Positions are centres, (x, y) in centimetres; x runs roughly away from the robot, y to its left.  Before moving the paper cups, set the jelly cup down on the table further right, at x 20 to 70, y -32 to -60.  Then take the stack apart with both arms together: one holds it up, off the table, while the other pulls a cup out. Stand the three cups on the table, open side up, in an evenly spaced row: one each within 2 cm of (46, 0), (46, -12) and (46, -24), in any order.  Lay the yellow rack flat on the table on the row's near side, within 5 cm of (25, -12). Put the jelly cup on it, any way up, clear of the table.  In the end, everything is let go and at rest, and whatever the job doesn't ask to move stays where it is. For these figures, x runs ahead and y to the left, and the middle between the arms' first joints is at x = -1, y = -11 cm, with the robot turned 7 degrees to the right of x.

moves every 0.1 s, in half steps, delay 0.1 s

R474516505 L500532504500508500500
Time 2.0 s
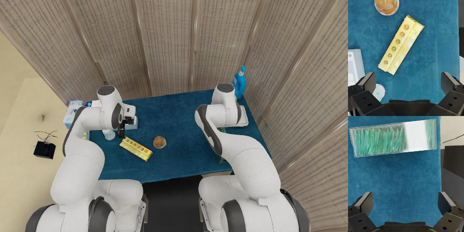C555 R550731378501600499503499400085e555645262 L428728377499600501500501400085e429645259

R449532511 L497564510500518500500
R419550518 L497600514500524500500
R414556522 L496608517500528500500
R410556523 L496608519500530500500
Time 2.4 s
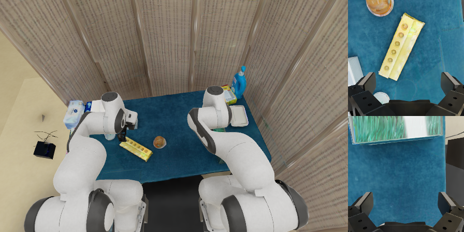C555 R539738381501600499504499400085e555643267 L428742379499600501486500401085e428643265

R410556521 L494610519499530498500
R410554521 L494610519499528498500
R410554523 L494610517500528500500
R410556523501500502500 L496602517500528500500
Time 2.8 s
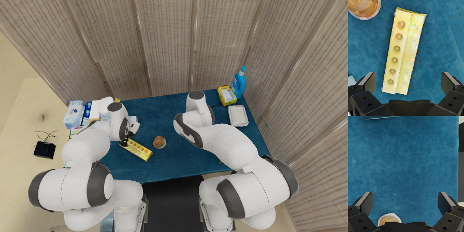C555 R520750385501600499504499400085e552639281 L427765382500600500464500407085e427638283

R408556522 L497596516500526500500
R410554521 L497572514502520499500
R410554521 L498554511502514499500
R410556523 L498524507500506500500
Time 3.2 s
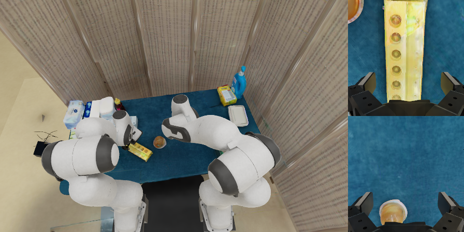C555 R501761389500600499504499400085e547638299 L426783384500600500448500414085e427638304

R410556523 L499508503
R410556523502502499500 L501498502
R410554523
R418552520
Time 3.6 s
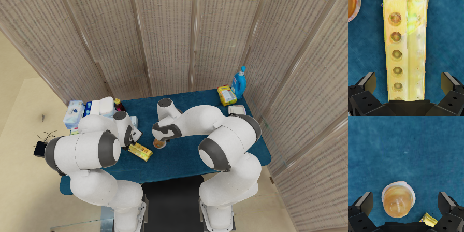C555 R482773393500600499503499400085e541641318 L426785385500600500447500415085e427638308

R424548520
R442536518
R454528513
R479512508
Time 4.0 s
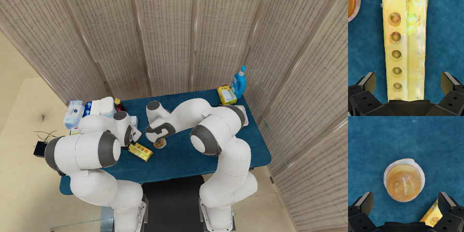C555 R468782396500600499503499400085e535647332 L426786385499600500447500415085e427638308

R495504504
hold
hold
hold
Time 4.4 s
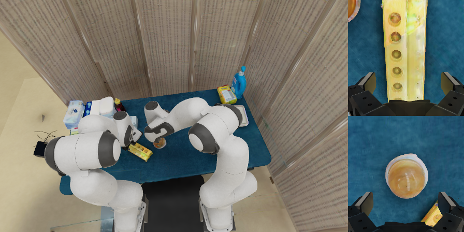C555 R467783397501600500503500400085e534649335 L426785385499600500447499415085e428638309

hold
R504526499 L503528501
R510552498 L507558502
R509548501 L506552504
R501544504 L505550507
R497538503 L501544508
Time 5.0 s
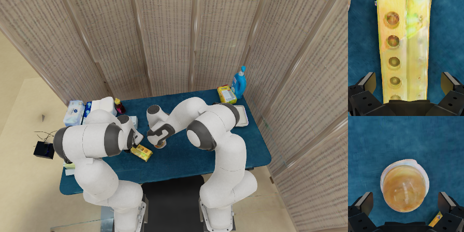C555 R468791397501600499503499400085e532652339 L427794385499600499447499415085e429641319

R496540500 L501548504
R499536503 L501542504
R501524508 L502526506
R499516503503500501460 L499518503501502497460
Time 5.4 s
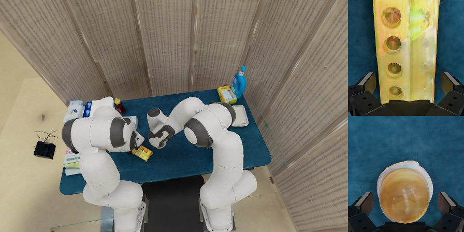C555 R468798397501600499503499400085e531654343 L427802385499600499447499415085e430644328

R496512501501500502460 L499512503501502497460
R499502503501500502460 L500500504502500499460
R501498502500500500460 L501498502500500500460
R502502499500500500460 L502502499500500500460
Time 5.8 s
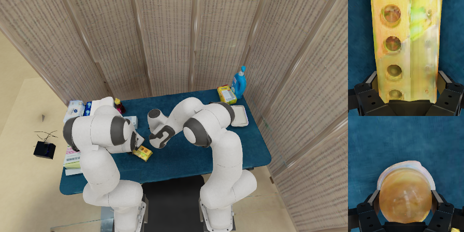C555 R468800397500600500503500400062e530655344 L427804385500600500447500415072e430645330

R500502500500500500460 L500502500500500500460
R500486500500500500460 L500486500
R500470500 L500470500
R502458499 L500458500
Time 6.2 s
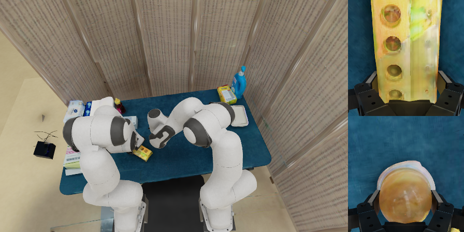C555 R468798397500600501504501400062e530655343 L427803385500600500446500416072e430645329

R502460499 L499462498
R501482497 L499484498
hold
L500504500
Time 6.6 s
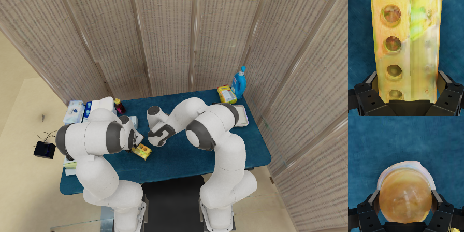C555 R468792397500600501504501400062e532651339 L427796385500600500446500416072e429641321

hold
R497498503
hold
hold
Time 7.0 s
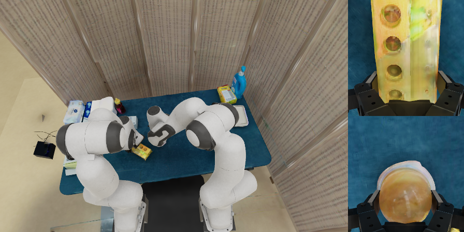C555 R468792397500600501503501400062e532651339 L427797385500600500447500416072e429641321

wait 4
R528500494500496500490 L524498491500490500490
R553500488500492500490 L550498481500482500490
R582498484500490500490 L578496468500478500490
R584496483500488500490 L582494467500474500490
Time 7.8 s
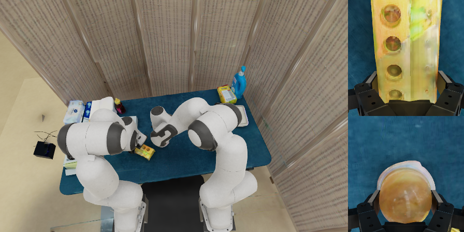C555 R475792396500600500507500400062e535650337 L434797383500600500455500411072e431641320

R591496480501486502490 L585492464500470500490
R598496478501486502490 L592492461500468500490
R609496476501486502490 L601494455500466500490
R609494476502484499490 L601494457500466500490
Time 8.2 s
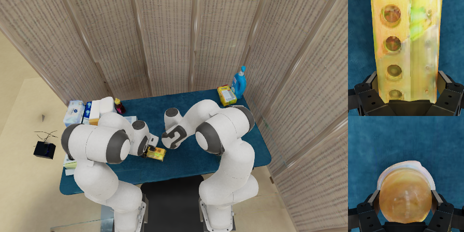C555 R495792392500600499518499402062e541645330 L452796375500600500476500403072e435640315

R605494477503484501490 L598494461500466500490
R607496477501484502490 L594494460500468500490
R605498479501486502490 L583496464500472500490
R602496481502486499490 L573496468499474503490
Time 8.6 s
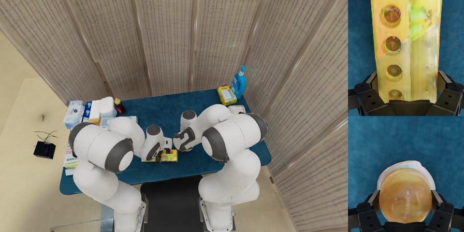C555 R518791387500600499529499404062e546641321 L473795367501600500501500400072e440640313

R589496481502486499490 L554514478499480503490
R579496483501488502490 L541532484500486500490
R564510489501490502490 L519544493500492500490
R552522491502492499490 L507540497
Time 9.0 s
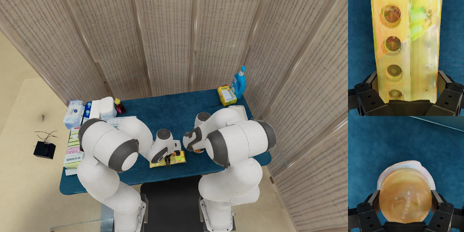C555 R536791384500600499538500408062e549639316 L483799362500600500514500401072e444642316

R526536495 L501524504
R510538498 L501516502
R501530502 L499508498500500500514
R501520502 L500502500500500500513
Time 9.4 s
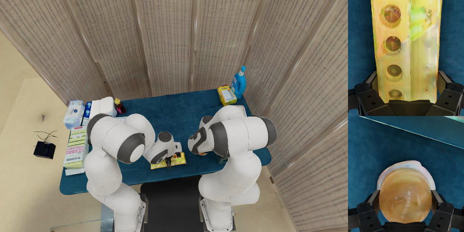C555 R541798382500600500541500409062e552641322 L484804362500600500515500401072e448644323

R501506504500500500523 L500498500500500500513
R501502502500500500523 L499498498500500500507
R500502500500500500523
R499502498500500500516
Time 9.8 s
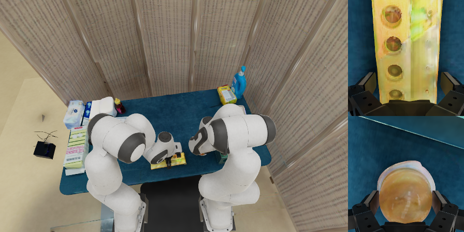C555 R542799383500600500541500409074e552642325 L484804362500600500515500401085e448645323

R499500498500500500506
hold
hold
hold
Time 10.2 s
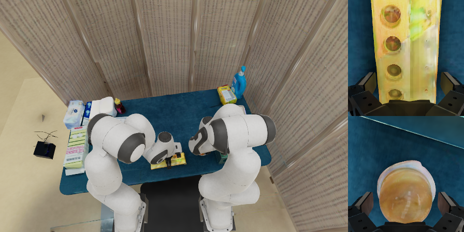C555 R541799383500600500541500409085e552642325 L484804362500600500515500401085e447644322

hold
R499474498 L491468505
R500446500 L482436509
R499416503501502502500 L445430523502508512500
R496410506498502507500 L417450529504516522500
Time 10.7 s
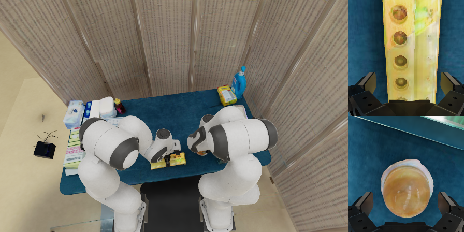C555 R541792383500600500540500409085e551640317 L481796364499600500513500401085e443641316

R483428523494506519500 L399488543507518529500
R475446542491510527500 L395502551508520531500
R470470552491510531500 L396508548508520533500
R472480549491510531500 L400508551508520533500
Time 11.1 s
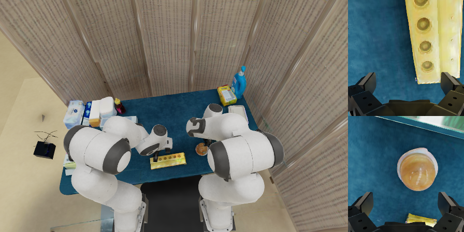C555 R538778389486599497535502406085e550637305 L460792372479598506498505400085e437639311

R471482547491510531500 L399508549508520531500
R472480551490510530500 L396508548508520531500
R472480551492510529500 L397508550508522531500
R472482549492510529500 L398506552508522531500
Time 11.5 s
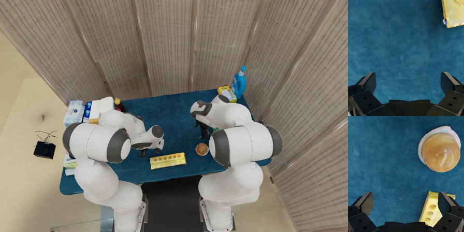C555 R531773399464593492527502404085e552639314 L438793382458589515481508402085e435641318

R475482548492510531500 L399508549508520531500
R477480552492510531500 L399508549508520531500
R479484546493508526500 L399508549509522531500
R479486540491508523500 L399508549509522531500
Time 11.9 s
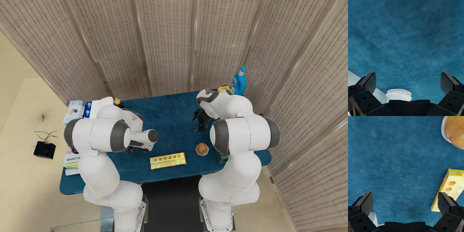C555 R526769409444582491519502402085e554641323 L416794391441576527464506407085e433644326

R483488530494506517500 L404508545506520528500
R492490524495506515500 L411508542505518526500
R498498511498502507500 L432506536505516519500
L448506526506512517500
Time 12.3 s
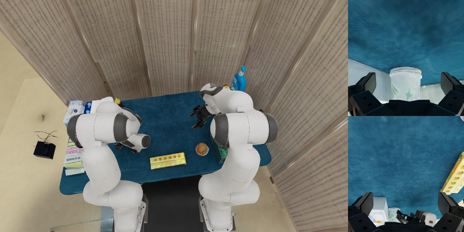C555 R522766415434574490515500401085e556643329 L396795400432562539451501413085e431648335

L477504513503506507500
R504502499 L494502507
R504502500
hold
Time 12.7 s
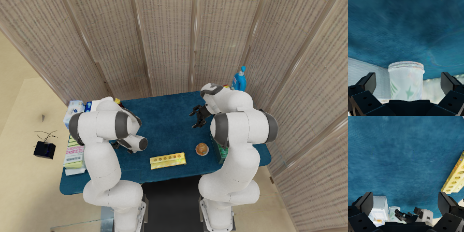C555 R522767415433574490515501401085e556644330 L392796403430558543448500415085e430650338

hold
hold
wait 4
L483508511500502500493
L467516521500502500493
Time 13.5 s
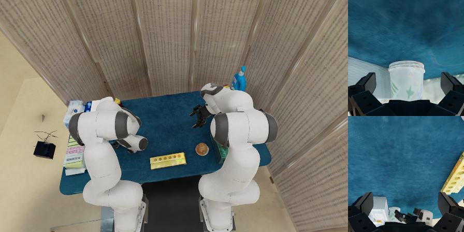C555 R522767415434574490515500401085e556644330 L391795403430557543447500415084e430650339

L456522525500502500500
L458520525
L472514521501504497500
L477510517
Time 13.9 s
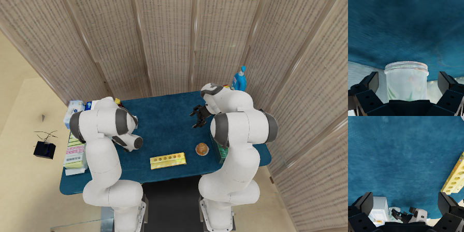C555 R522767415434574490515500401085e556644330 L383799408431557544446499416078e428653344

L488506507
L496502501
L504500499
hold
